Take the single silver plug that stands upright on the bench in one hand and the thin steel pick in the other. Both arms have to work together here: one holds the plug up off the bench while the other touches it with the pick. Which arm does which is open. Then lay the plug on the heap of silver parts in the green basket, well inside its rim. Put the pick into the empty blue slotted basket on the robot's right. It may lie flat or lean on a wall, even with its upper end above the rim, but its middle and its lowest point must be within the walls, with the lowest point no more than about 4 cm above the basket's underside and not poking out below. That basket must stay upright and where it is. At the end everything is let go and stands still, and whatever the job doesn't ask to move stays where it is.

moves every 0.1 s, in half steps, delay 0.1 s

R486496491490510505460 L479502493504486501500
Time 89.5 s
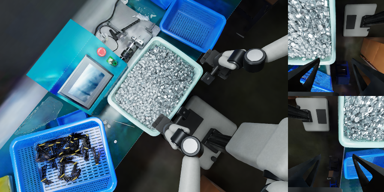C584 R578710306499600501421498561089e655624316 L524710237499600503578503437089e532624158

R473494478479518512460 L456504485508472503500
R467494474474522515460 L443506475508462503500
R475502468471522511475e499504504 L446510467506460500500
R472498472472522514491e497498501 L448508468508460501500e508486490
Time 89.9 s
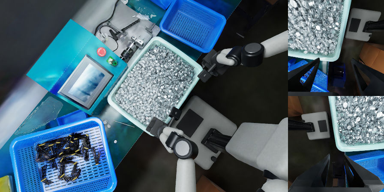C584 R572708302489598485431504572031e655626317 L516710235497600509589507455090e533624156

R467494478474520515500 L448506468508460501500e507482492
R463490477476520515500 L447500470508460503500
R468496475472522514500 L444498477509462505500
R469498473472522514500 L449506470508462503500
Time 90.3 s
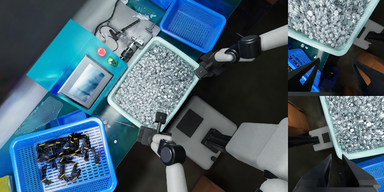C584 R565706297476592469442511580029e654627318 L505710230492599515598511482090e534623154

R468496477474522515500e500502500 L454510468508460501500
R470496477475522513500e498500499 L451508471508460501500
R470492477475522513500 L454510474508462501500
R463488473473522516500 L456514475508462503500
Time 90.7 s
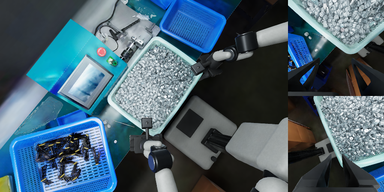C584 R558705292462582458453522586029e654629318 L496711225487598517599511510090e534623152

R464494475472524514500 L457516477509460503500
R468498477473524512500 L458520480509460503500
R466494476474522515500 L458524480510462501500
R467492474473522516500 L461528485508462501500
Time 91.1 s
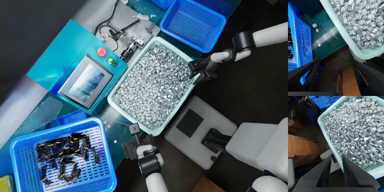C584 R551703287447569451465534587029e655633318 L488715221481596519592511537090e534626153

R465494478472524514500 L463532490508462501500
R465494478472524514500 L468538500510462501500
R466492476474524515500e494522498 L469544498510462501500
R468494475472522514500e494524498 L472552501510462501500
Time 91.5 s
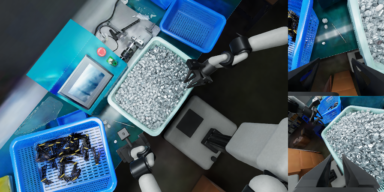C584 R544701283431553450475547584029e655638318 L481722219474595519579509561090e532630156

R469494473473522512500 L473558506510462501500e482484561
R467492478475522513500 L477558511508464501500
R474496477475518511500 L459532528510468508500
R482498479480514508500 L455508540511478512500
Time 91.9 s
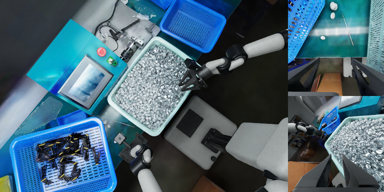C584 R537699280421538452481560578029e653643318 L477736217470594516560505580090e529631165

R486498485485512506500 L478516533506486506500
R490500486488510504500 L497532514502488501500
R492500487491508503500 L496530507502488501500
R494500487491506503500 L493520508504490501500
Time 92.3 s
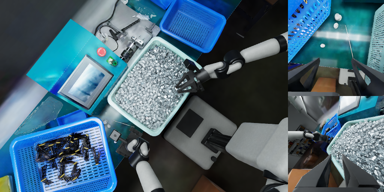C584 R534699278416531455484564575029e653648317 L474740222466592517552503585090e527631174

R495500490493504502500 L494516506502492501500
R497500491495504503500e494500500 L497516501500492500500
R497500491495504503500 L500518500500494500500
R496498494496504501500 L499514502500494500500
